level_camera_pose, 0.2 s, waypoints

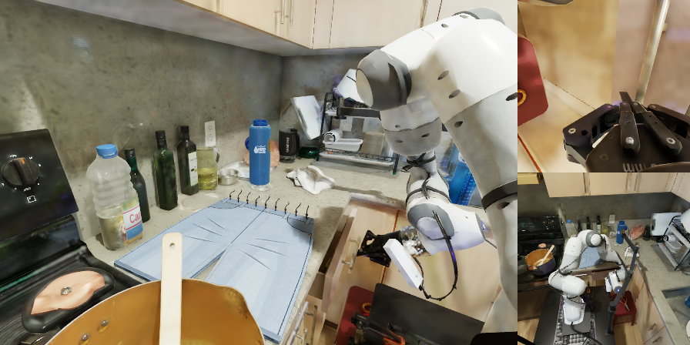R 344 542 700, -59 63 51, -58 -76 28, 0. Camera 432, 0 34 94, 100 -1 0
R586635425441563551442424528000

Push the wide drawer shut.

R574633431441564550442424530000
